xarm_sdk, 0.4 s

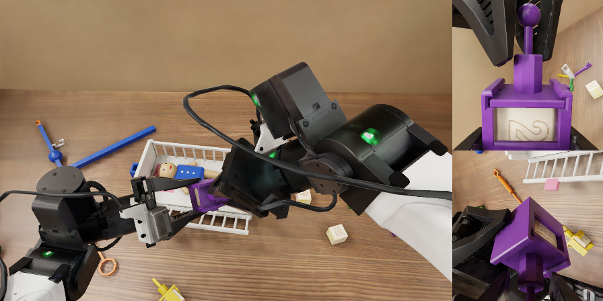R 246 29 287, 17 64 -75, -17 -73 -66, 26. L 260 72 247, 35 -93 -6, -74 -24 -63, 42. Camera 7 -5 703, 60 6 -80, 5 -100 -4
right.set_servo_cartesian([246.2, 29.1, 286.7, -138.6, -0.8, -13.6])
right.set_gripper_position(246)
left.set_servo_cartesian([260.4, 72.4, 246.9, -95.7, -51.1, -154.9])
left.set_gripper_position(395)

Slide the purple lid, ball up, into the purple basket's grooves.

right.set_servo_cartesian([239.8, 12.3, 310.8, -137.3, -2.2, -13.0])
right.set_gripper_position(241)
left.set_servo_cartesian([260.4, 72.4, 246.9, -95.6, -51.1, -154.9])
left.set_gripper_position(284)
